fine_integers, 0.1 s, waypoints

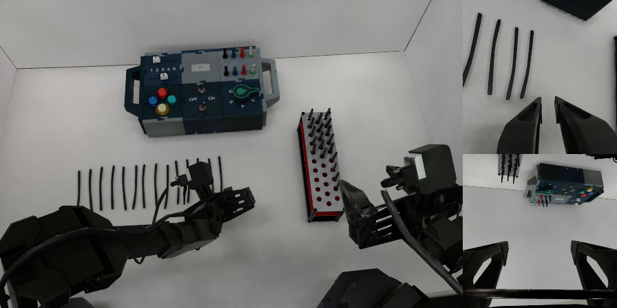R 168 -247 385, 79 22 -57, -23 97 6, 71. L 286 -42 60, 62 -24 -75, 9 -92 37, 13. Camera -31 -39 931, 43 -2 -90, -9 -100 -2
16767,-24706,38544,-2199,21742,1984,7120,28582,-4222,6024,26491,2976,8963,1316

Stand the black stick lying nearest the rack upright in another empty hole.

16751,-24701,38598,-2201,21736,1993,7120,29536,-2787,5164,27723,555,11201,1430
